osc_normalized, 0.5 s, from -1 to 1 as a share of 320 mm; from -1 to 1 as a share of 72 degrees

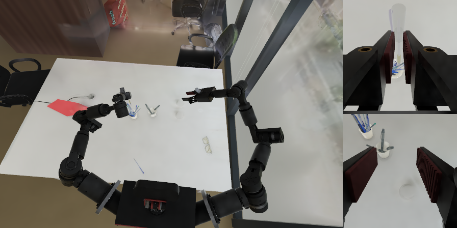R 609 -88 362, 31 68 -67, 91 -43 -1, 47. L 595 322 326, 59 17 -79, 35 -93 7, 10. Camera -91 -42 1367, 48 3 -88, 10 -99 2

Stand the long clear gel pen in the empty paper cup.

[0.000, 0.000, 0.000, 0.000, 0.000, 0.000, -0.15, -0.001, -0.003, -0.092, 0.003, 0.001, 0.000, 0.90]
